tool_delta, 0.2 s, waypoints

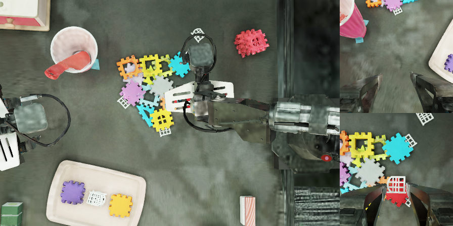R 149 782 89, -6 96 29, 99 2 16, 30. L -201 736 7, 37 92 11, 30 -1 -95, 51. Camera 840, 13 99 4, 99 -13 0

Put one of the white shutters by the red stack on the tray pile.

R475476493502499485495 L499499500499501500500
